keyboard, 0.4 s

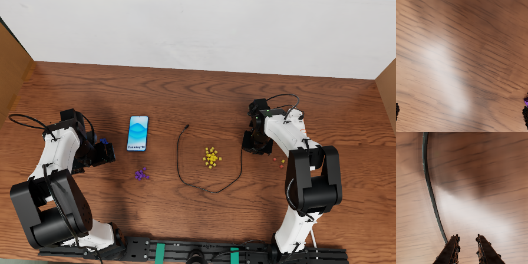R 221 840 352, 0 100 0, 97 0 -25, 12. L -326 798 278, 1 100 -1, 94 0 34, 95. Camera 884, 2 89 46, 100 -2 0

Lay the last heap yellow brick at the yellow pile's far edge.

R> d85 f6 s15 k1 e17
